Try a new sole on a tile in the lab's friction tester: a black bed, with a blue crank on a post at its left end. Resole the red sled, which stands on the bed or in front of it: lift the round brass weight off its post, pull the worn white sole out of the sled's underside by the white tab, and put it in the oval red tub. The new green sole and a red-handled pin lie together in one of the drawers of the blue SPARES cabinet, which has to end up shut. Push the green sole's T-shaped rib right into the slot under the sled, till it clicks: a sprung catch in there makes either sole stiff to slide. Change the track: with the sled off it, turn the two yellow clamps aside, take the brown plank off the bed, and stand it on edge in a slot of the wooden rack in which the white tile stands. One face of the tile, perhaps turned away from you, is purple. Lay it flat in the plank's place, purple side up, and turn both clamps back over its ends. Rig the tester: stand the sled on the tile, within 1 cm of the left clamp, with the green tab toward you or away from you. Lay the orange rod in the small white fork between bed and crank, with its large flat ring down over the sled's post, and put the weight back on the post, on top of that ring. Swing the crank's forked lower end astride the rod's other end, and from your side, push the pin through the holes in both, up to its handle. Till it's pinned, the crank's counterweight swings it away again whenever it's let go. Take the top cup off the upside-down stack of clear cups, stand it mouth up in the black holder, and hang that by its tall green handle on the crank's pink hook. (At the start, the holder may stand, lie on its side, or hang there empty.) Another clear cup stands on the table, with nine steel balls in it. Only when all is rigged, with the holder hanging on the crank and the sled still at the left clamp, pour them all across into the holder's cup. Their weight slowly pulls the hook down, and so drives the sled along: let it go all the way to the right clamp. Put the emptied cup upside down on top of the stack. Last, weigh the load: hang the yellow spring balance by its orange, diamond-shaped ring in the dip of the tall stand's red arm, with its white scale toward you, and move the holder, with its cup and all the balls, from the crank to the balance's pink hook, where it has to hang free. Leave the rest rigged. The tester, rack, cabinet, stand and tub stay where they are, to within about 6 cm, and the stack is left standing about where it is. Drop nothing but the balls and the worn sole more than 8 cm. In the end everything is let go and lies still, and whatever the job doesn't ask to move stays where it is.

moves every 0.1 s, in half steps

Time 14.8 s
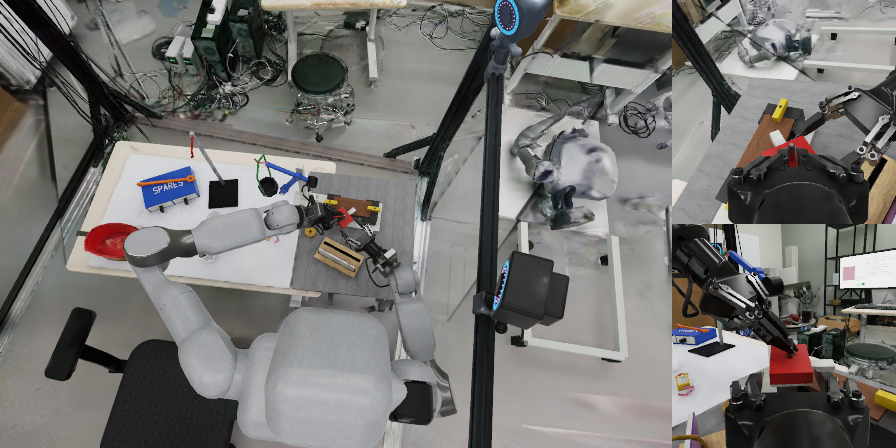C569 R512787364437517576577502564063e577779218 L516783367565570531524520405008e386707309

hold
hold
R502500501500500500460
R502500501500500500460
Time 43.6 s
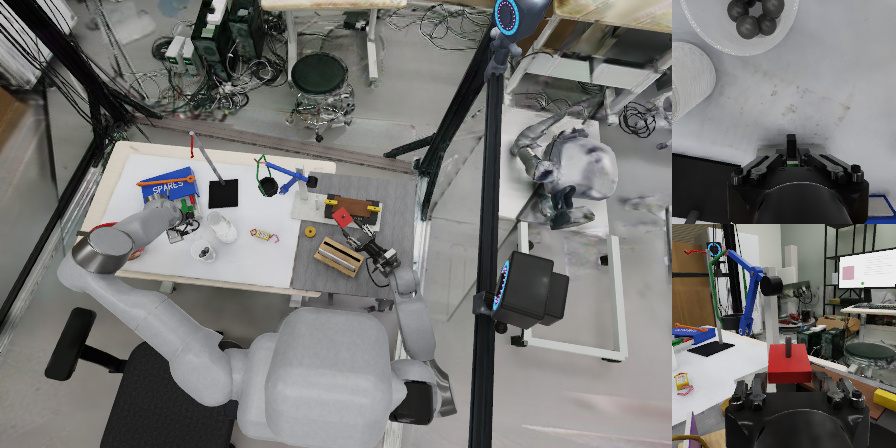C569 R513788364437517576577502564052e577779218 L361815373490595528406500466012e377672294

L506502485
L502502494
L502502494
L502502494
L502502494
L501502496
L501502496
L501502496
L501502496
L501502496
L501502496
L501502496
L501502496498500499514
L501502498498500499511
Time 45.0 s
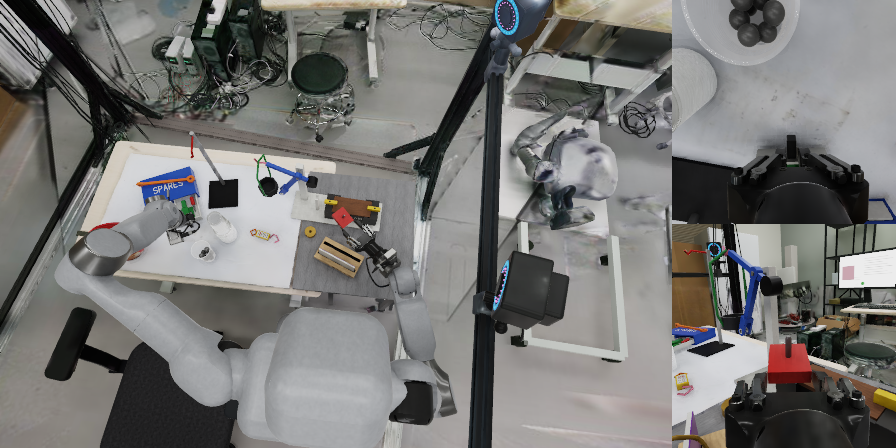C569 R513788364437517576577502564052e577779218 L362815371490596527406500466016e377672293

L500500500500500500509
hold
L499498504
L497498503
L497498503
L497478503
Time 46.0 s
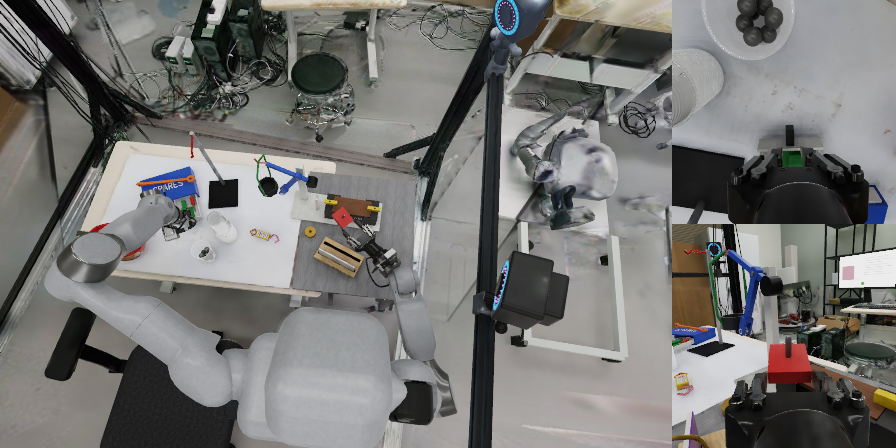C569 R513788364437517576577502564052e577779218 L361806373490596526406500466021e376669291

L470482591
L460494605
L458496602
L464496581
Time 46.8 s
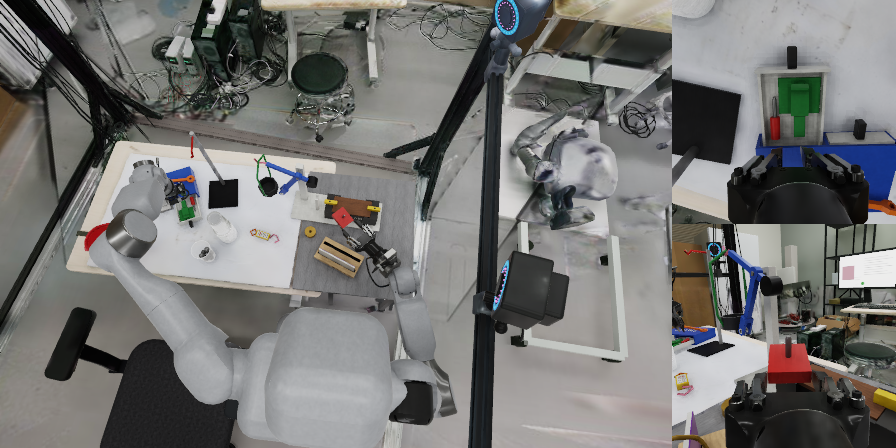C569 R513788364437517576577502564052e577779218 L353805396490596527406500466021e386679306

L497498503
L499498504
L499498504
L499498504
L499498504
L501498504
L501500504
hold
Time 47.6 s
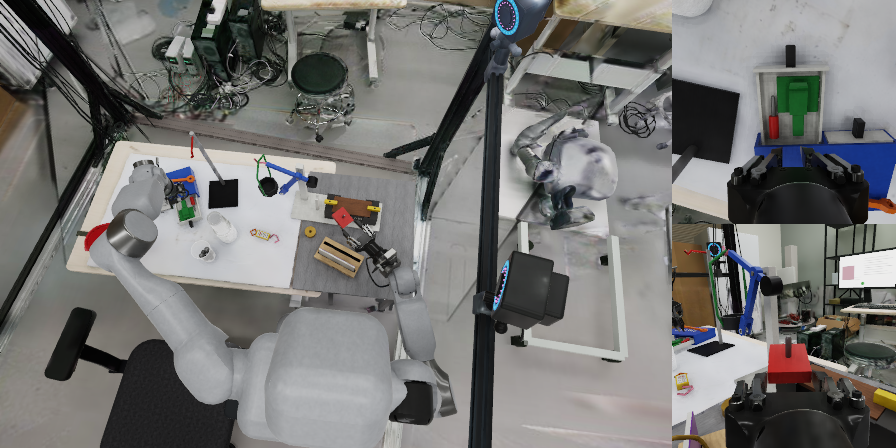C569 R513788364437517576577502564052e577779218 L353805397490596528406500466021e386680306

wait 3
L494516492504500501507
L488534484508500502507
L489546474504500501505
L494546477
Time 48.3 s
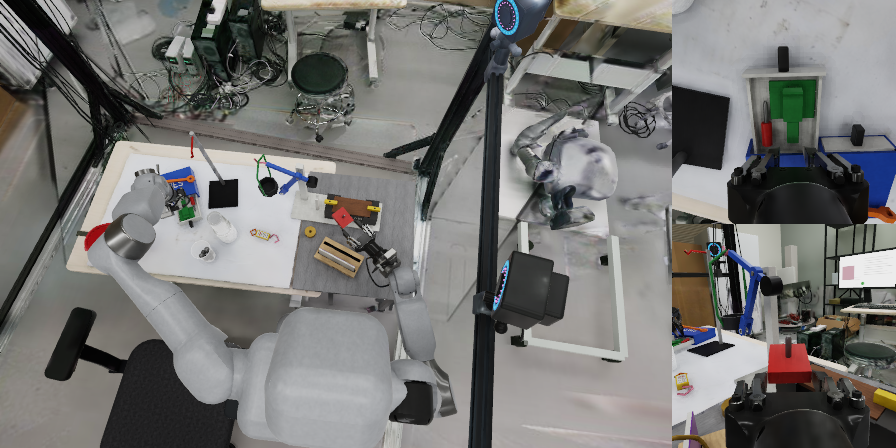C569 R513788364437517576577502564052e577779218 L351811395489594532406500466028e384681305

L499538487
L500534494
L498518499
L500506500
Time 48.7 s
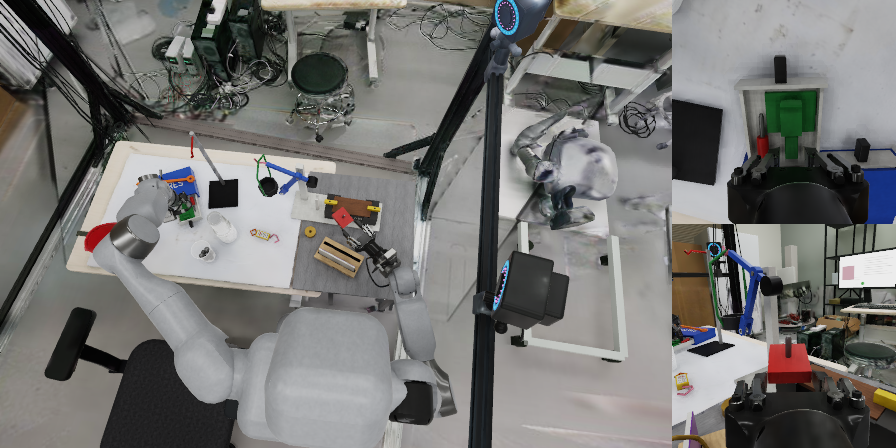C569 R513788364437517576577502564052e577779218 L351816394489594531406500466028e384685306

hold
hold
L500500500502500501472
L500500500502500501472
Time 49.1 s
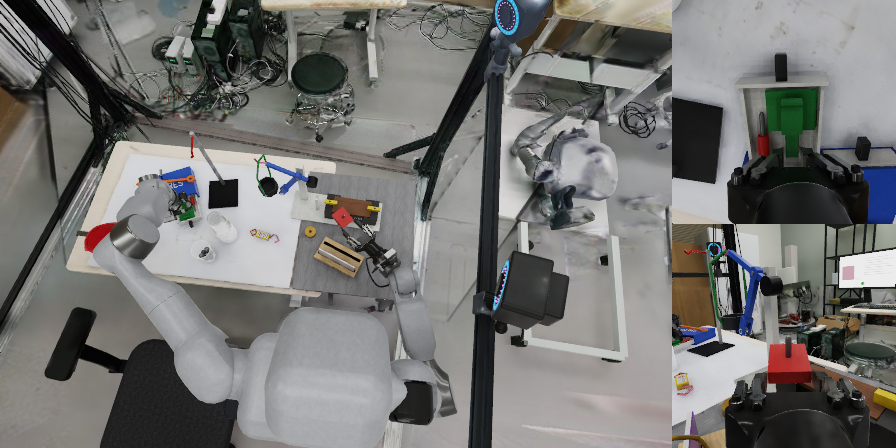C569 R513788364437517576577502564052e577779218 L351816394489594532406500466017e384685306

L501502496500500500482
L499500496500500500486
L499500496500500500486
L499500498498500499486
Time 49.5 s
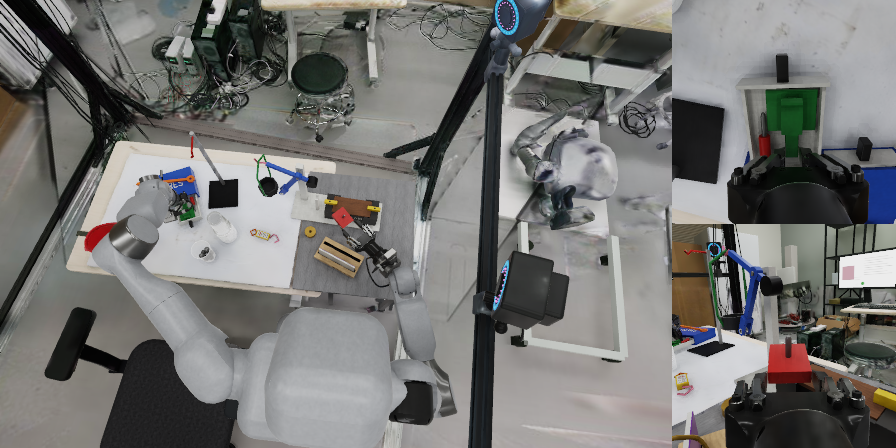C569 R513788364437517576577502564052e577779218 L351816394489594532406500466015e384684306

L499478498
L498454499
L501434502
L502430501502500501490
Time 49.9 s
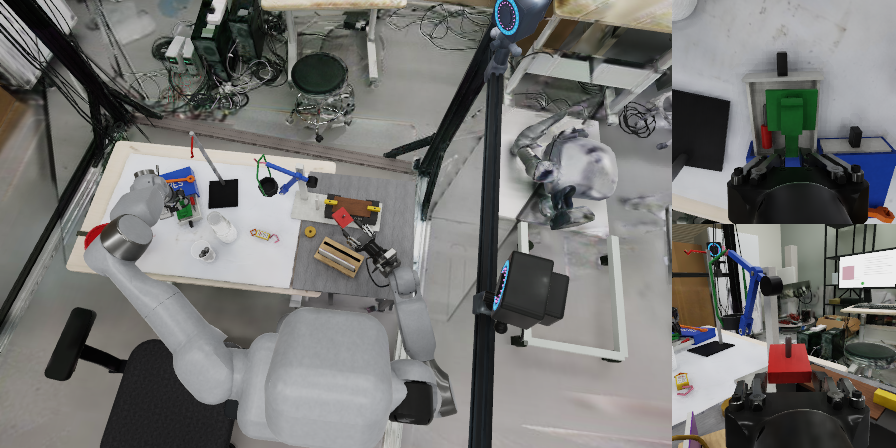C569 R513788364437517576577502564052e577779218 L351807394488594532406500466015e383678303

L537428500511516499490
L573428498517532499490
L606432493522540496490
L616432494524544496490
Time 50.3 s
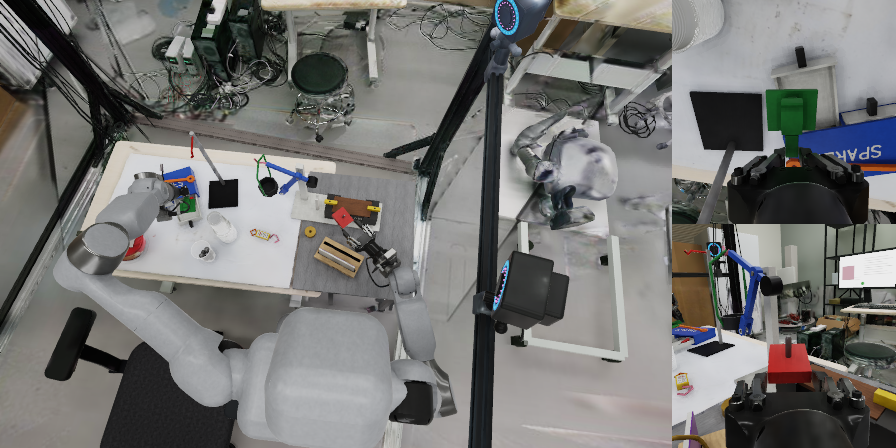C569 R513788364437517576577502564052e577779218 L365793395497589546401502489015e378667292

L621436491522544496490
L619436490522544496490
L618440486520542497490e465490434
L618444480518538497490e464500438
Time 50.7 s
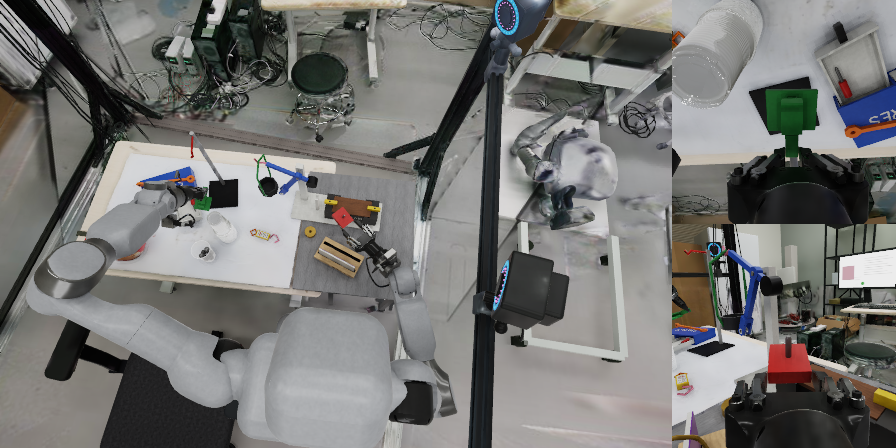C569 R513788364437517576577502564052e577779218 L388781393513581557402502520015e374661281

R495498495508504488490 L627450476516536496490
R493496490513510475490 L629454470515534498490
R479490477521512462490 L624466459510532501490e488496469
R477486473526516453490 L623472454506528502490e489500474
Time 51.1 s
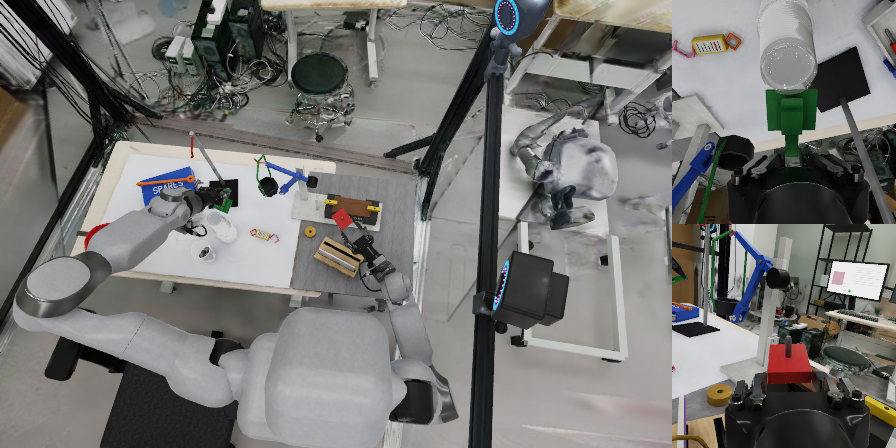C569 R512788362449521583580477555052e577778214 L412773387526576559409499542015e371659274

R477486473522512460490 L624476452504524501490
R479486477517508471490 L625482448503524503490
R490490491508504486490 L625486448503522505490
R491496493 L625488448501520504490
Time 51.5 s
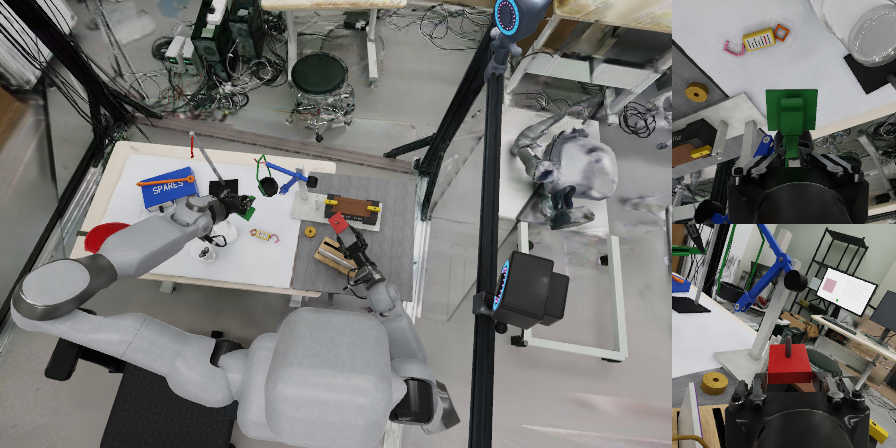C569 R509787359457521588577459548052e577777210 L436769378533576556417496555015e373656275

L630490454501520502490
L630492460501520502490
L632492469501520502490
L632492475501520502490
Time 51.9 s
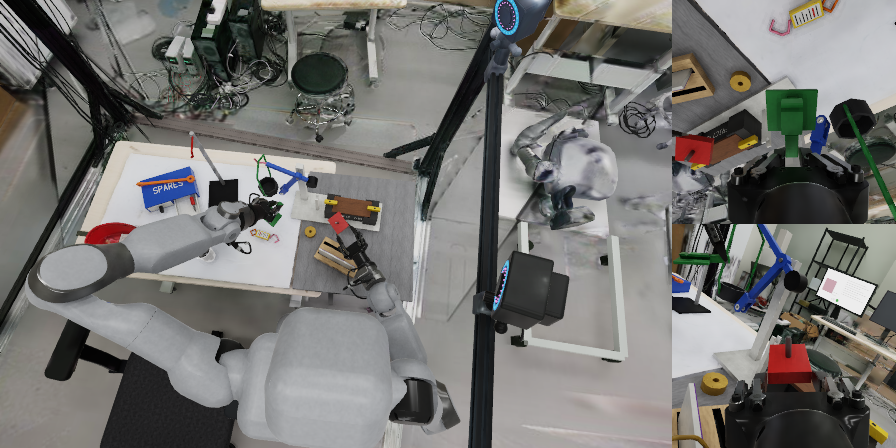C569 R509787359457521588577459548052e577777210 L461767372539576553424493565015e382652283

L632492484501518502490
L631490492504516501490
L633490501504516501490
L631490506504514501490
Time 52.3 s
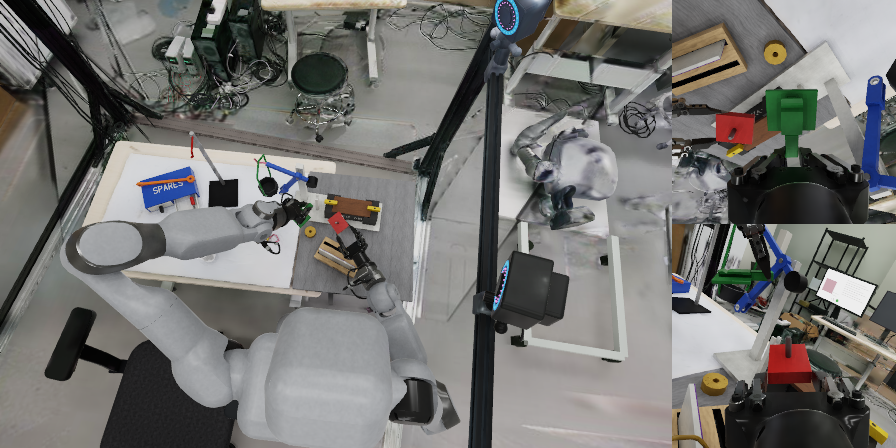C569 R509787359457521588577459548052e577777209 L487765371543575550432491573015e396649296

L631486515506514500490
L631486515504514499490e580506556
L629488516504514499490
L629486516506514500490
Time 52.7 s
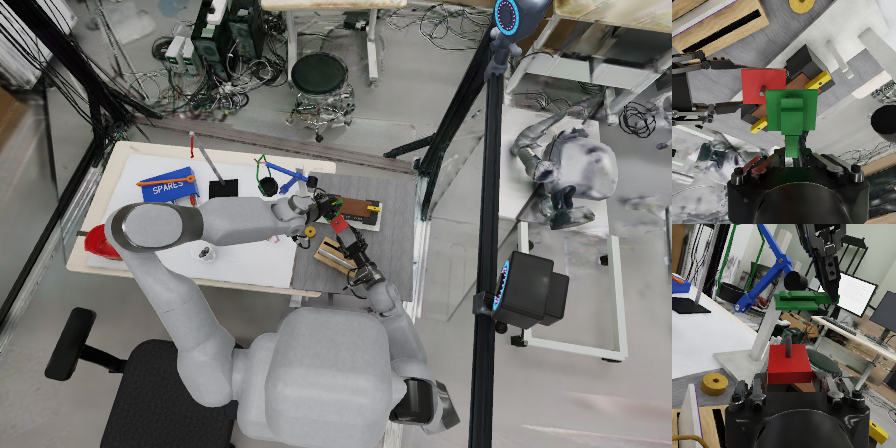C569 R509787359457521588577459548052e577777209 L513763373549573548439489579015e413649307

L613504518504510499490
L600518520504508499490
L562548522
L536566521
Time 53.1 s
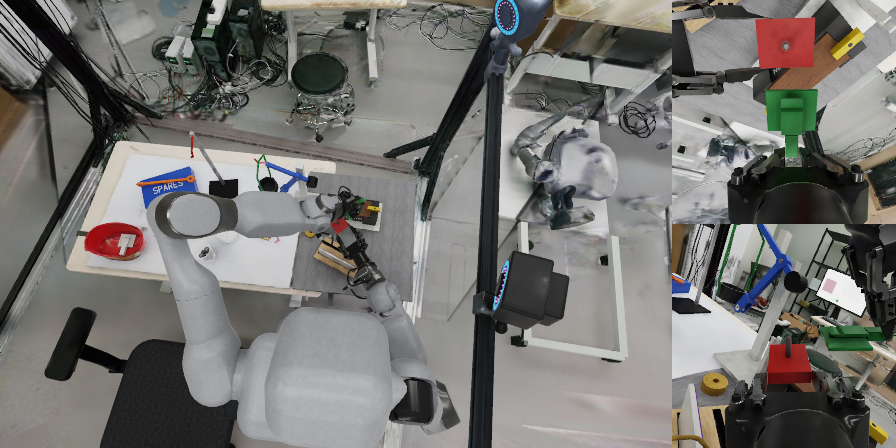C569 R509787359457521588577459548052e577777209 L530768377552572547443488581015e426655315

L513570518e512566539
L510562515e501566534
L506534508
L501512504
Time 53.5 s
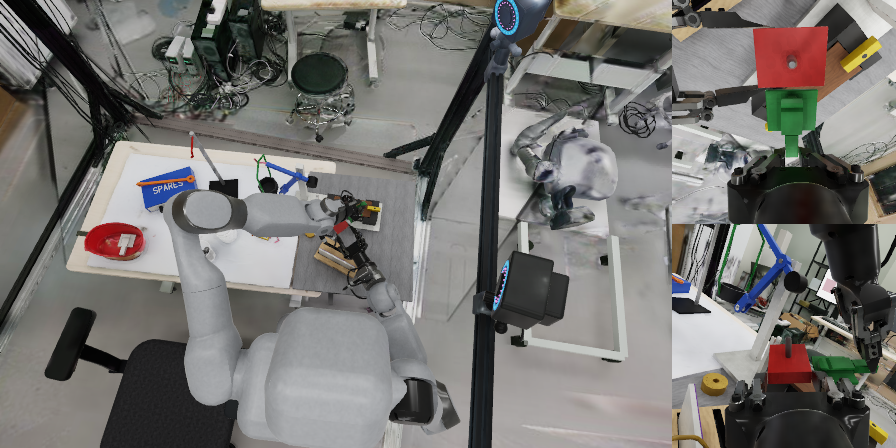C569 R509787359457521588577459548052e577777209 L531778378551572547443488581015e428664320

L501498504
L501498504
L501498504
hold
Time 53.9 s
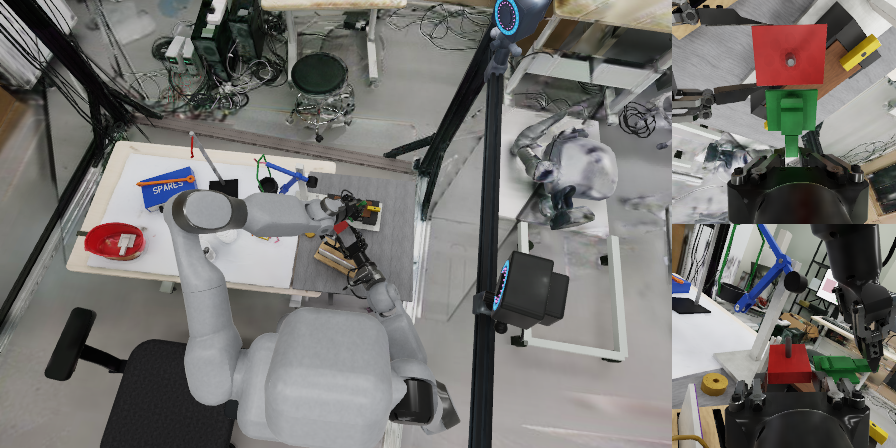C569 R509787359457521588577459548052e577777209 L532778379551572547443488581015e428664320

hold
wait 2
L493502494501500498490
L487504488502500494490
L480508482
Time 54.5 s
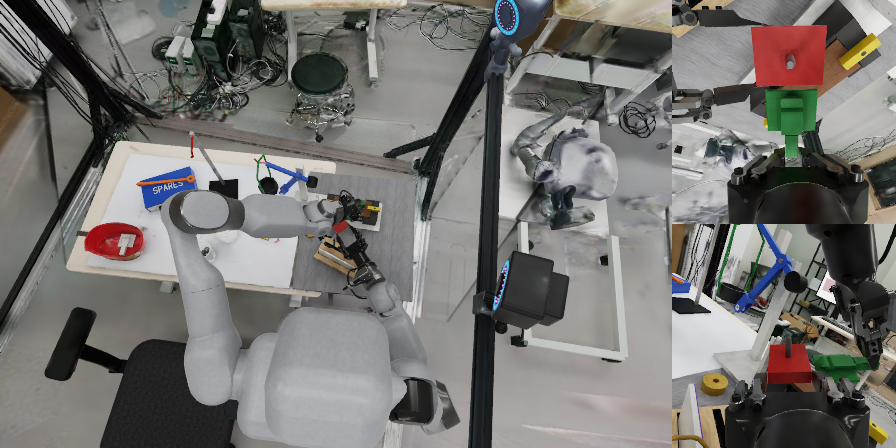C569 R509787359457521588577459548052e577777209 L531778378553570548443488581015e426665320

L480510484e471514500
L490504491e479514500
L495504495
L500502494
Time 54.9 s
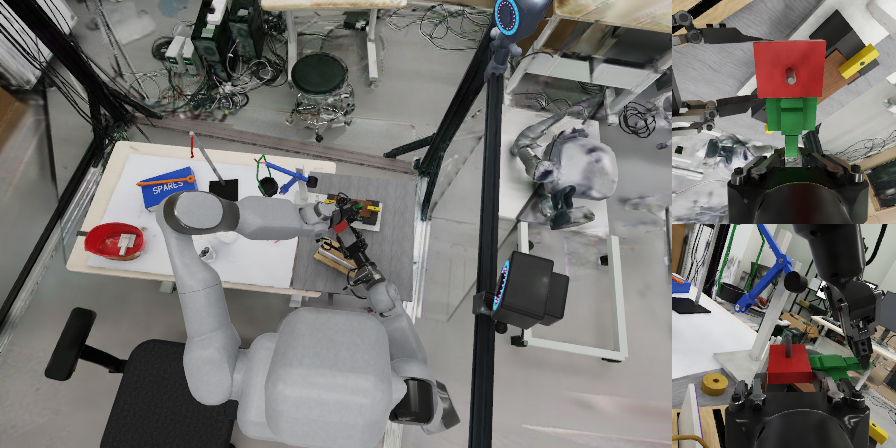C569 R509787359457521588577459548052e577777209 L529778377553570548442488581015e423666320

L499502496
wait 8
L497502497
L493502494
L490504493500498500490
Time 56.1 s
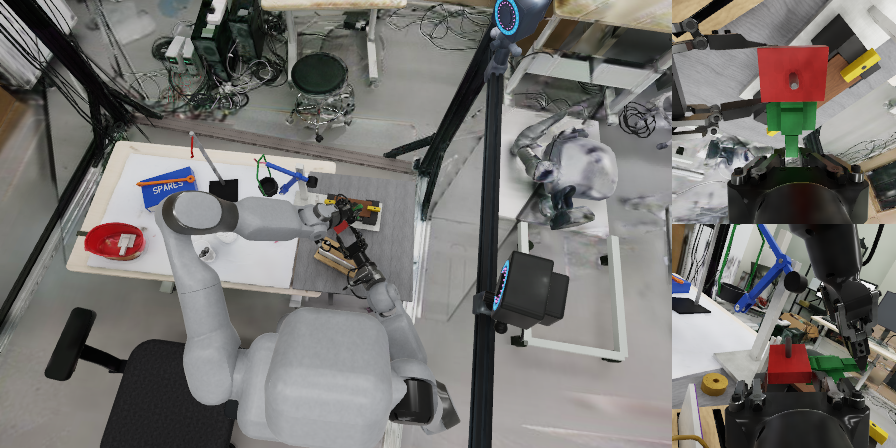C569 R509787359457521588577459548052e577777209 L528779376553570548442488581015e422666320

L486506492
L481510488
L475512487498498499490e474510497
L473514486e474512497
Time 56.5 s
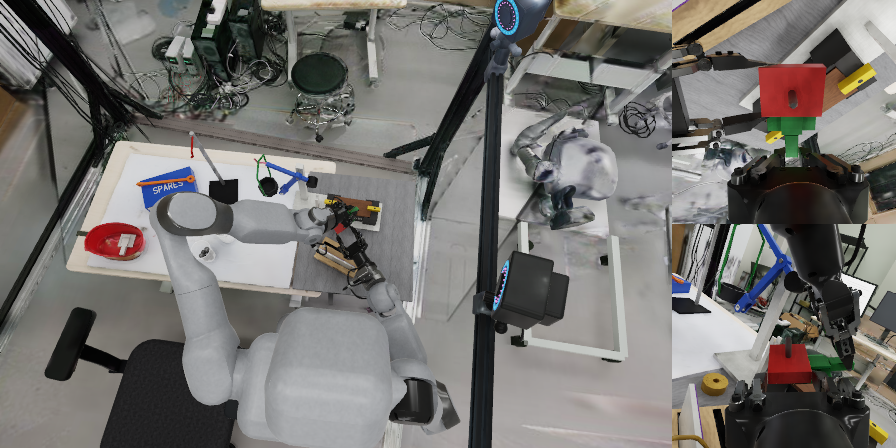C569 R509787359457521588577459548052e577777209 L524781374552570548441489580015e419667320

L475514485
L477512485
L477512485
L479512486
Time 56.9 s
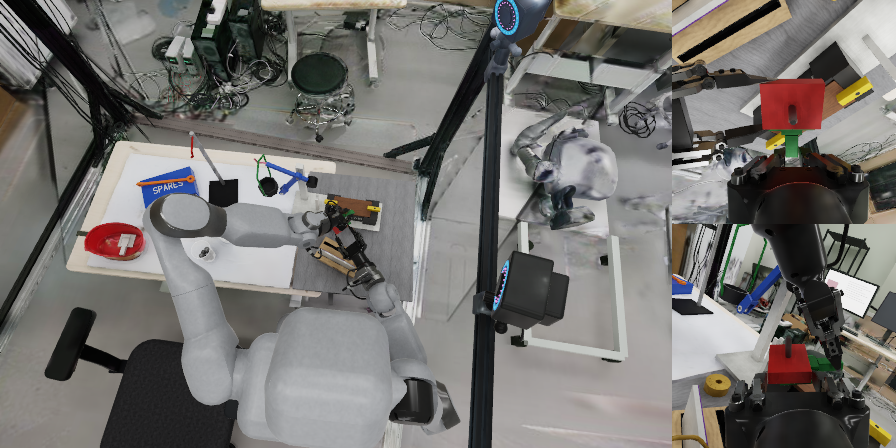C569 R508787358456521587577459549052e577777209 L520782371553570549441489580015e415668319

R505500504 L479516486
R507500504 L486512492
R507500504 L490512493
R509498505 L493510494
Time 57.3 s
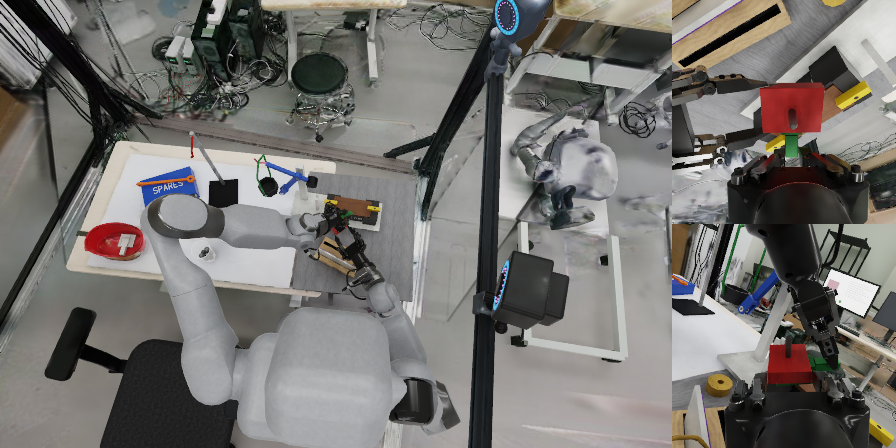C569 R508787358455521587577459549052e577777209 L519783371553569549441489580015e414668319

R509498505 L495508496
R509498505 L499506498
R509498505 L501506498
R507500504
hold
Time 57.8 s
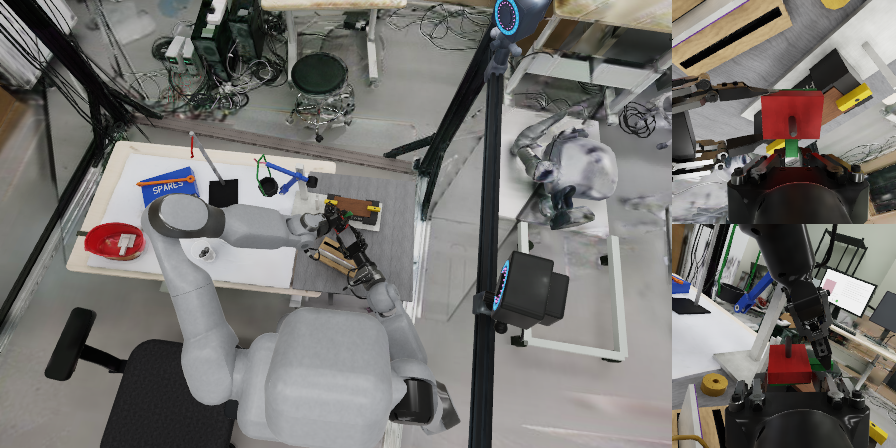C569 R509786359457521588577459548052e577777209 L519783370552570548441489580016e414668319

hold
hold
L500502500500500500514
L500502500500500500512
L500500500500500500510
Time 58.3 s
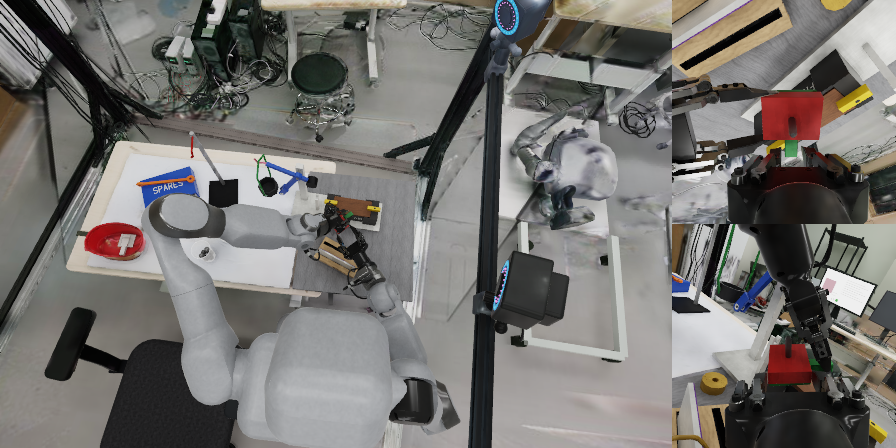C569 R510787359457521588577459548052e577777209 L519784370552570548441489580025e415668319

R496498499
R496498499
hold
R496498499
R496498499 L487480488
L472460473
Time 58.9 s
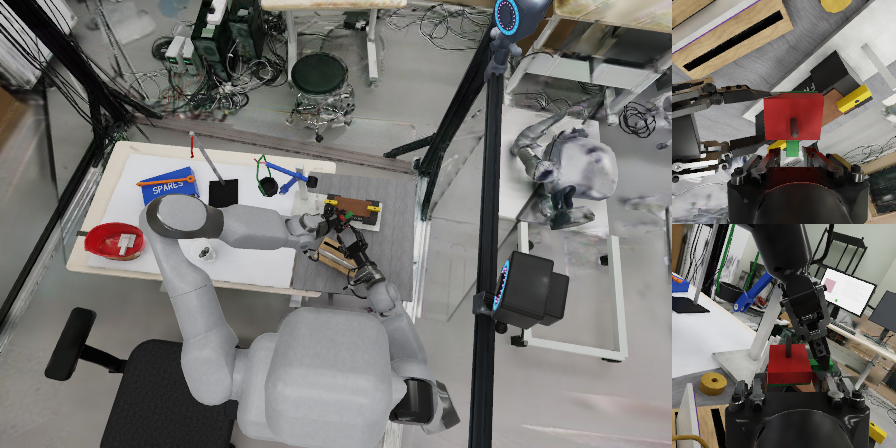C569 R510787359457521588577458548052e577777210 L517782369552571548441489580026e412667318

L460452474487484488500
L459458482476468476500
L468470495469460470500
L479480502468458468500
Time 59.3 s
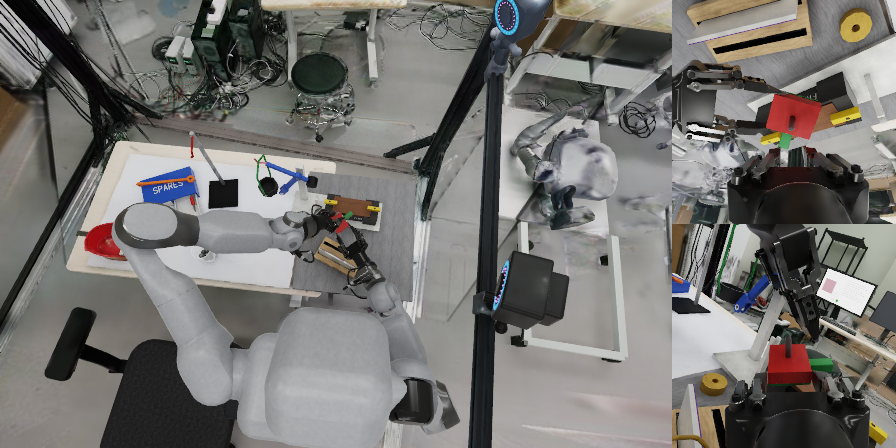C569 R509786359457521588577459548052e577777210 L510775366553571547425514564026e400667311

L481488507468456468500
L481492507466456467500
L481492507466456467500
L480490511468456468500
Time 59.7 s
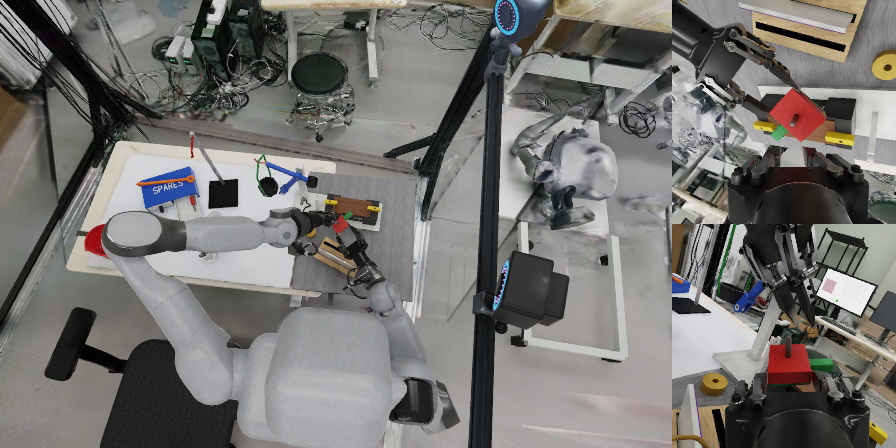C569 R509786359457521588577459548052e577777210 L506774366554570546416545531026e391674308

L480490511468456468500
L478490510466456467500
L478492510466456467500
L478490512468456468500
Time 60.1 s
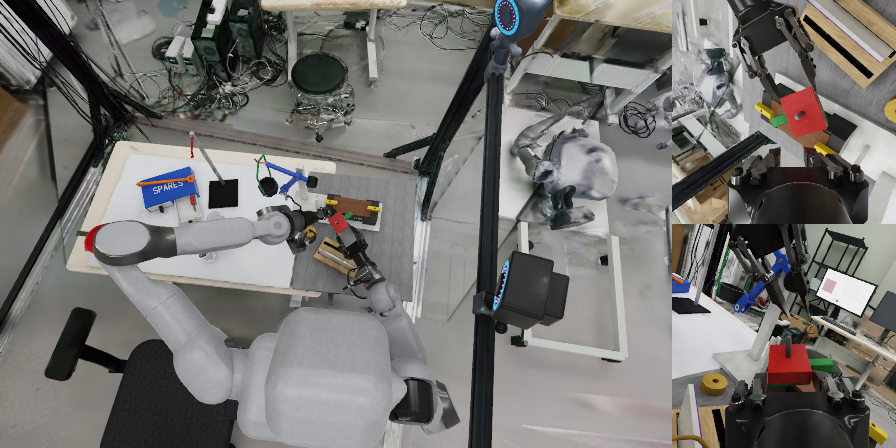C569 R509786359457521588577459548052e577777210 L503772367556569546425566491026e383681305

L478490512468456468500
L478490510468456468500
L478492510466456467500
L478492510466456467500
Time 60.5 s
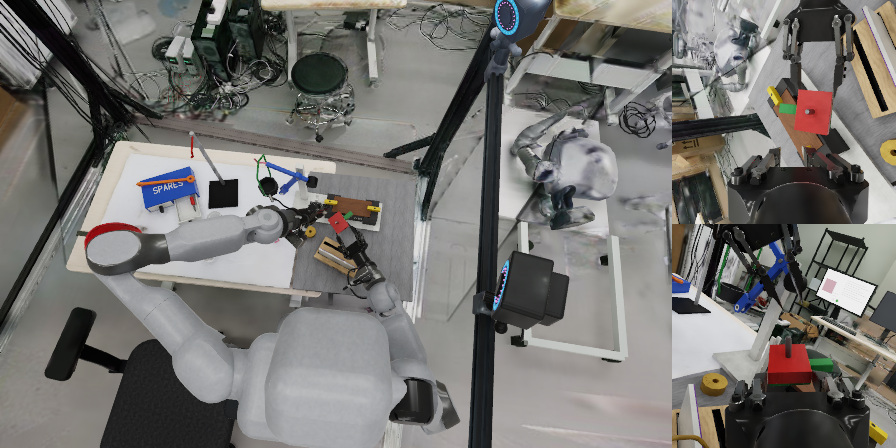C569 R509786359457521588577459548052e577777210 L499771368557568546451573453026e378688300

L478492512468456468500
L476492512467456470500
L476494510467456470500
L480492513468454468500
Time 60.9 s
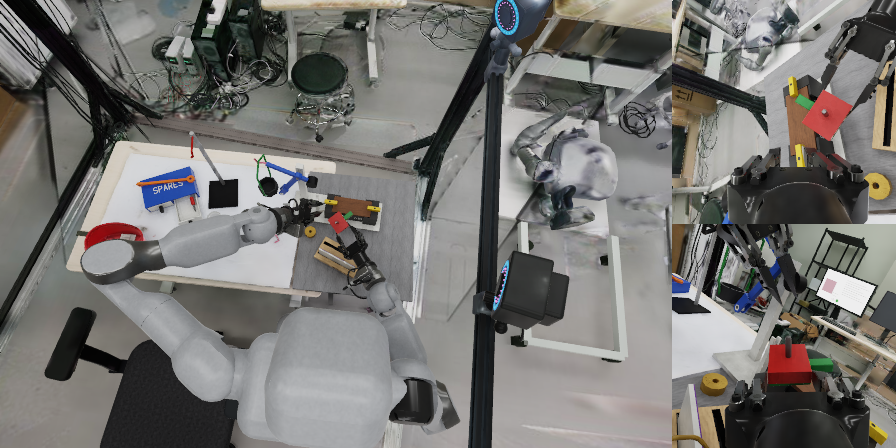C569 R509786359457521588577459548052e577777210 L496769370557566548487565425026e374693297

L480496511468454468500
L483500510467456470500e489512488
L485504508467456470500e494508492
L485506510469454470500
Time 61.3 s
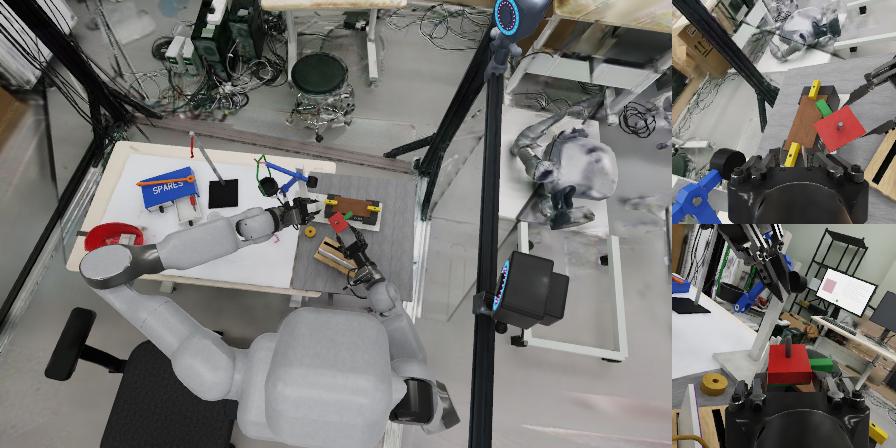C569 R509786359457521588577459548052e577777210 L493769372556565551527543414026e372697295

L488512511471452471500
L493516509471454471500
L505524505471454471500e514510516
L512530510473452471500e523508529
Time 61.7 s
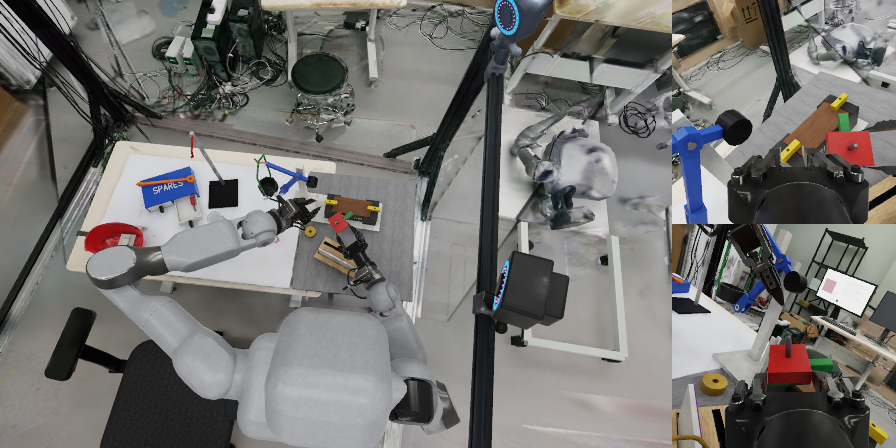C569 R509786359457521588577459548052e577777210 L493772375552565556564515424026e373702297

L522548510475450478500
L532562511477448479500
L550576508479448479500
L553586511480446482500
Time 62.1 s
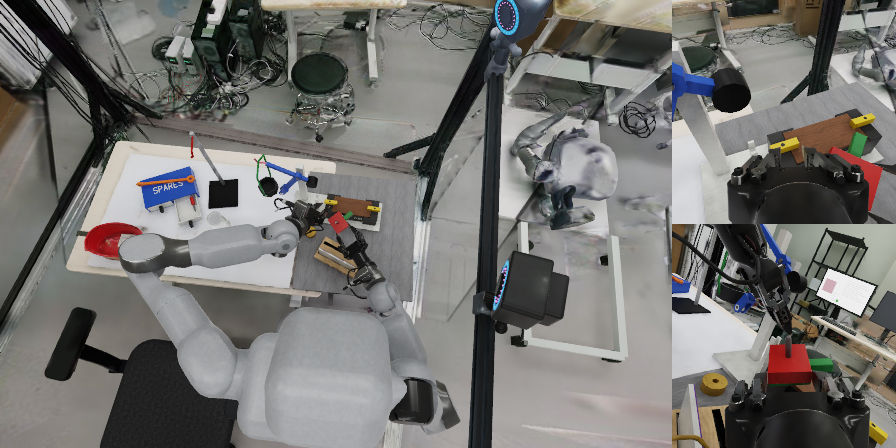C569 R509786359457521588577459548052e577777210 L498782378540566563586496450026e382709306

L548572507485460487500
L536556506488472492500
L518528503493486496500
L514514494
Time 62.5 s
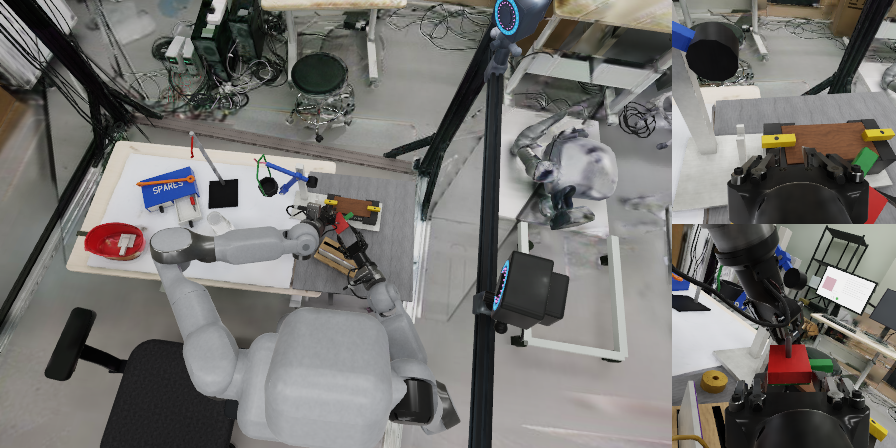C569 R510787359457522588577459548052e577777209 L504792381529569567595487472026e395719313

R496494499 L510506488
R496494499 L510506488
R498494499 L510506488
R498494499 L510506488
R498494501 L510506488
R498494501 L509506490
R498494501 L509506490
R498494501 L509504490
R498494501 L509504490
R498494501 L509504490
R498496501 L509506490
R506498502499500502490e494502498 L509506490
R530506504492502506490e478506490 L509506490
R563518504485506510490e459510478 L509506490
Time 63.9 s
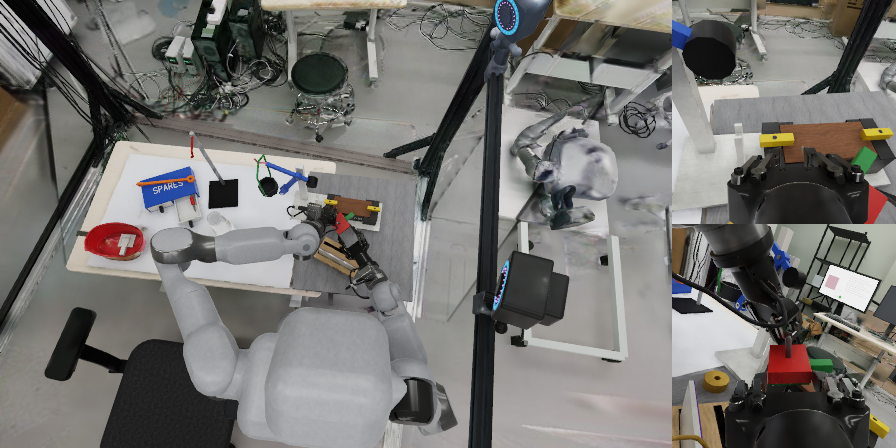C569 R512788359456523587578463550052e574778208 L505792380530569566595486471025e395719313

R600532500477512514490e445510468 L505504491
R621548483472514519490e434508460
R629556462471514523490e429506459 L495498505
R627558443471514523490e429502459 L494498507
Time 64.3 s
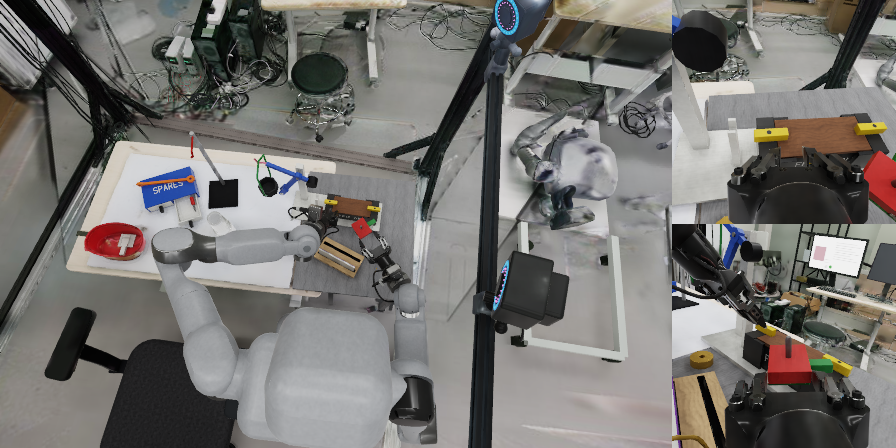C569 R533794354457532584585484550052e561780201 L506793379531570565594486470026e395720314

R612552434475512522490e436498463 L494498507
R588540440480510519490e450496471 L494498507
R558530456486508513490e470496481 L494498507
R527518479495506505490e486496490 L495498505
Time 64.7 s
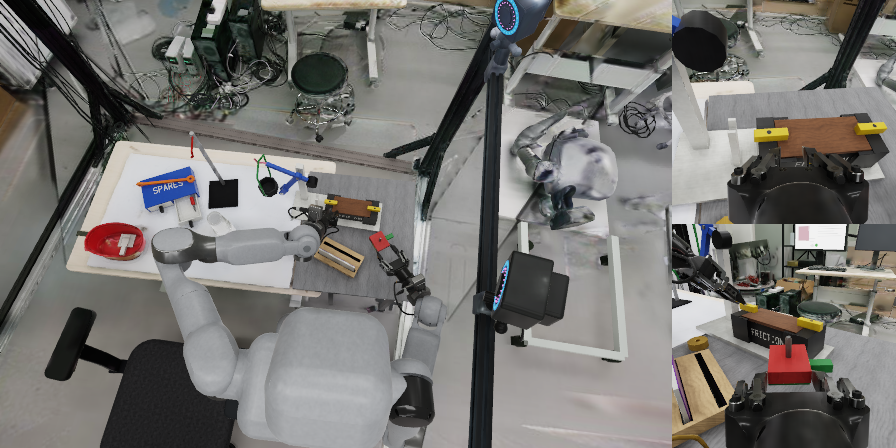C569 R547799345457536583589498546052e552779197 L506793379531570565594486470026e395720314

R509512492 L495498505
R505510495 L497498503
R505510497 L497498503
R505510497 L497498503
R505510497 L497498503
R505510497 L497498503
R505510497 L497498503
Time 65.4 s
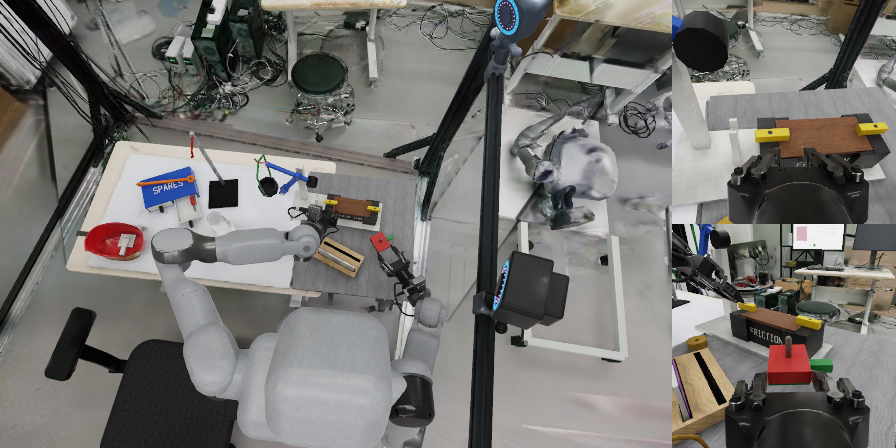C569 R548800344458536583589498546052e551779196 L505793379531570565595486471026e395719314

R503508497
R503506497
R502502499
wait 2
R503528503
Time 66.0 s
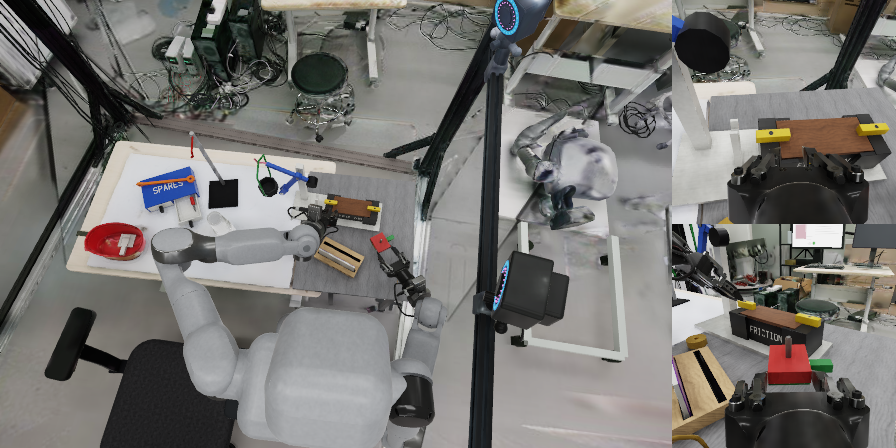C569 R548801344458536583589498545052e552779196 L505793379530569565595486471026e395719313

R503554505
R502570507499500502490e538494496
R500568506e551490496
R501556498
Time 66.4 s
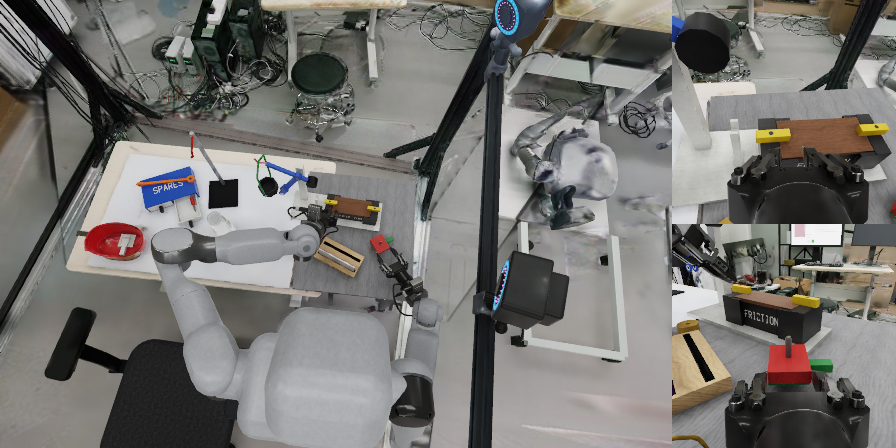C569 R549812346458535584589499545052e557778196 L505793379530569565595486471026e395719313

R497538497
R500514500e524494496
R500506500e524494496
hold
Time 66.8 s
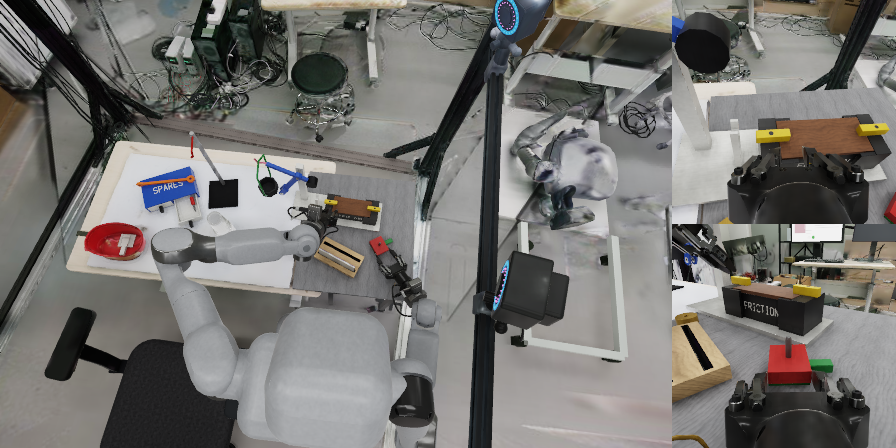C569 R549816346458536583589499545052e560778196 L505793380530569565595486471026e395719313

hold
hold
hold
R500500500499500502516 L500500500500500500474
R500500500499500502516 L500500500500500500474
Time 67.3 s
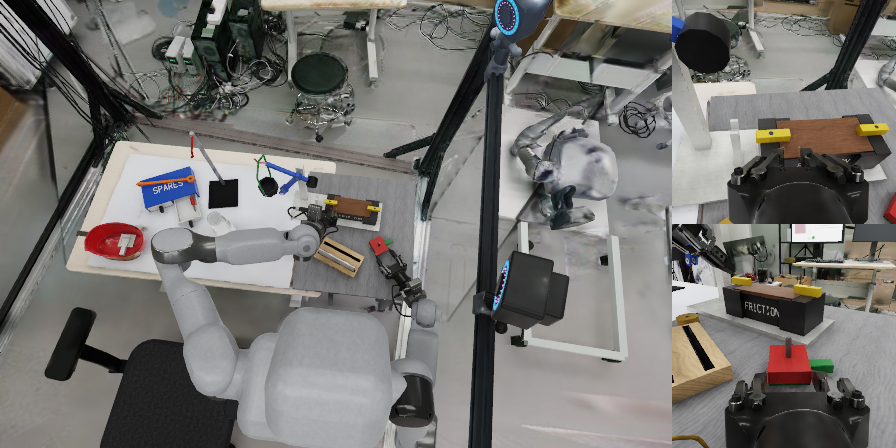C569 R548815346458535583589499545057e560778195 L505793380530569565595486471008e395719313

R500502500500500500514 L500500500500500500483
hold
hold
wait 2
R509486482 L499514510493492504500
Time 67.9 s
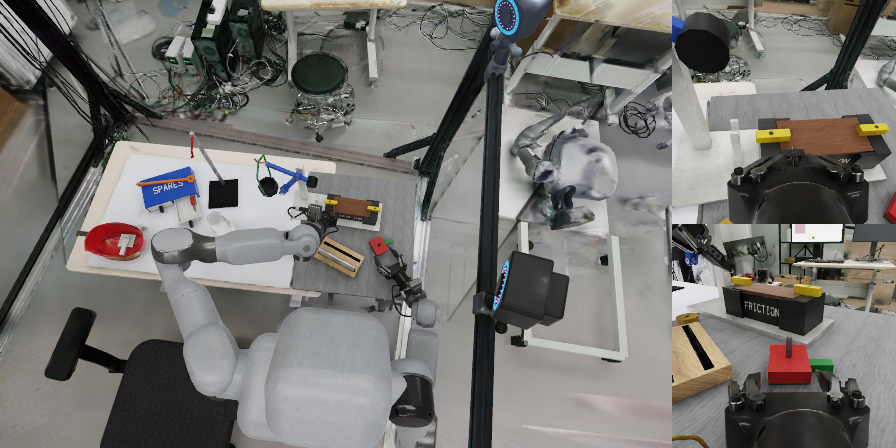C569 R548815345458535583589500545066e561777194 L504794380529570565595486472000e396720314

R518472466 L498528522485486508500
R525464457e534468456 L506530529483486510500
R522464460e540464455 L502530530485484510500
R513480475 L503516520493490504500
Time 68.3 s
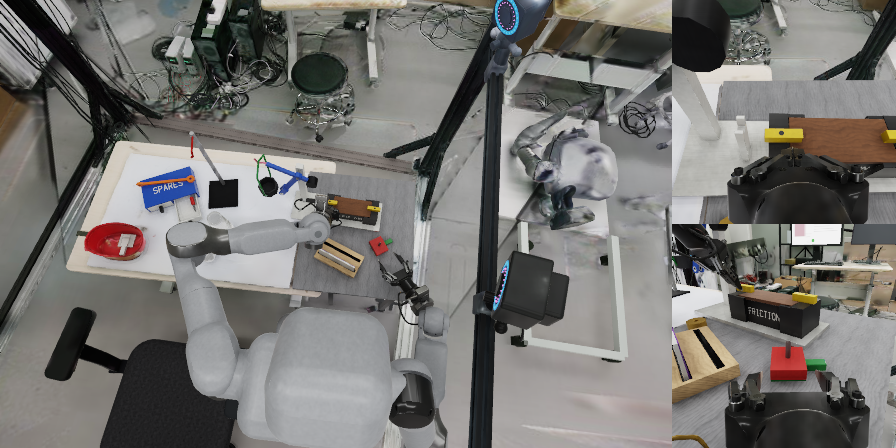C569 R552810338458535583589500545066e565772188 L504799384518578559598490483000e403720318

R504492493 L505506505
L504502499
L502502499
L503502497
L503502497
L503502497
L503502497
L503502497
L503502497
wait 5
L504500509
L507500519500498500500
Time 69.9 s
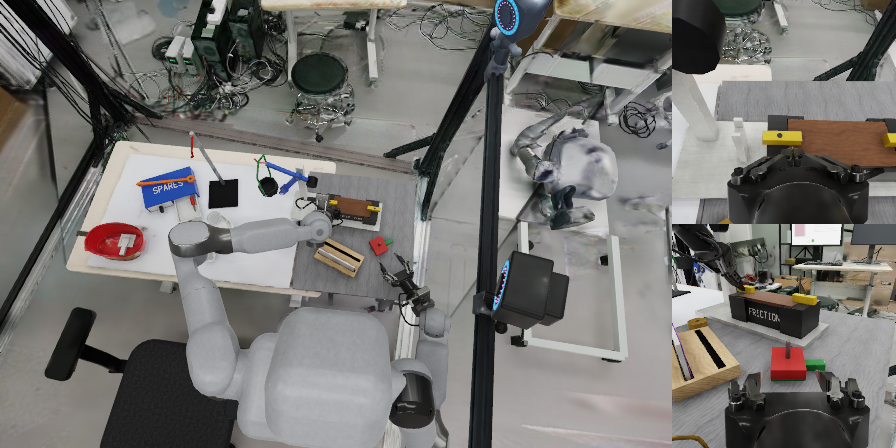C569 R553809337458536583589499545066e566772187 L505800386518579559598490484000e405721319

L507500527499494502500
L506498529499490502500
L501496532502490501500
L494494534502488499500
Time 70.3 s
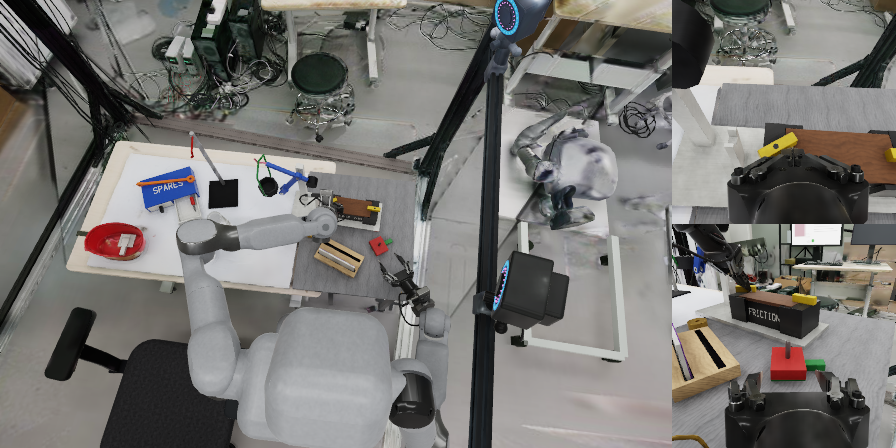C569 R553809337458536583589499545066e566772187 L506800390515579559599490489000e410722321

L493496531502490501500
L494496529502494501500
L494498527500496500500
L494498529499496502500
